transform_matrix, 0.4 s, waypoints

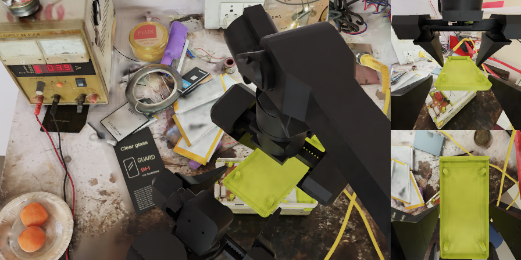R 310 -97 144, 7 -14 -99, -67 -74 6, 73. L 261 -52 147, 73 -66 -17, -66 -75 5, 86. Camera 65 12 683, 48 1 -88, 2 -100 0
right matrix: 0.742 -0.667 0.067 0.310 -0.655 -0.743 -0.141 -0.097 0.143 0.061 -0.988 0.144; gripper: 0.073
left matrix: 0.165 -0.659 0.734 0.261 -0.075 -0.750 -0.657 -0.052 0.984 0.054 -0.173 0.147; gripper: 0.086

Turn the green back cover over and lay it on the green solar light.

right matrix: 0.743 -0.666 0.066 0.310 -0.654 -0.744 -0.141 -0.097 0.143 0.061 -0.988 0.145; gripper: 0.068
left matrix: 0.166 -0.662 0.731 0.261 -0.074 -0.748 -0.660 -0.054 0.983 0.056 -0.173 0.147; gripper: 0.068
